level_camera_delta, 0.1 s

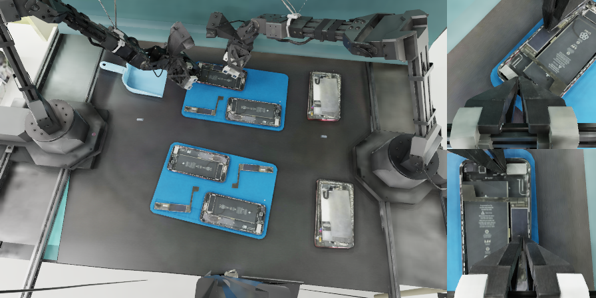R 22 754 607, -41 91 8, 23 2 97, 0. L -72 756 599, 63 66 40, 53 2 -85, 0. Camera 778, 2 92 39, 100 -2 0

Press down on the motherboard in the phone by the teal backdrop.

R512474484499500498500 L503460489501508507536
